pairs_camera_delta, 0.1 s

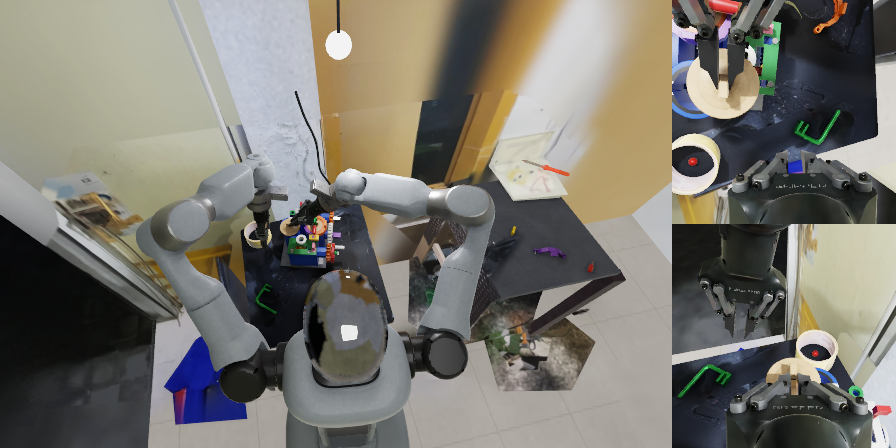R -160 -1 1237, -69 37 62, 4 -84 54, 8. L -241 75 1208, -4 75 67, 6 67 -74, 16. Camera 1247, -2 -54 -84

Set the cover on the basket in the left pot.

R: position x=-3 y=-7 z=+18 rotation rx=-0.1 ry=+0.4 rz=+0.8 grip=-8 | L: position x=+0 y=+0 z=+0 grip=+1
